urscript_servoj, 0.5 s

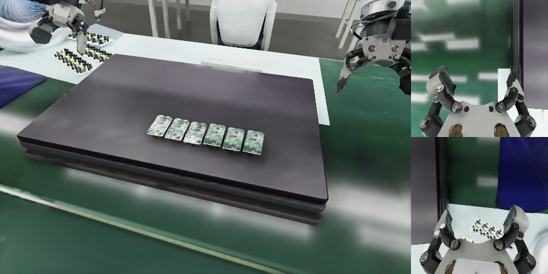R joints -85 -61 92 -105 -69 4 59, 471 -376 93, 67 -8 -74, 2 -99 13, 120. L joints 86 -85 -102 -105 86 -12 -59, 458 369 91, 67 10 -74, 1 -99 -12, 119. Camera 955 150 364, -70 -19 -68, -27 96 1
servoj([-1.4900, -1.0599, 1.6022, -1.8281, -1.2091, 0.0707, 1.0261]) # right
rq_move(0) # right
servoj([1.5011, -1.4749, -1.7887, -1.8354, 1.5097, -0.2063, -1.0321]) # left
rq_move(2) # left

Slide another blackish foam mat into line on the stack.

servoj([-1.4919, -1.0580, 1.6061, -1.8332, -1.2090, 0.0747, 1.0271]) # right
servoj([1.5041, -1.4751, -1.7910, -1.8383, 1.5075, -0.2085, -1.0325]) # left
rq_move(0) # left
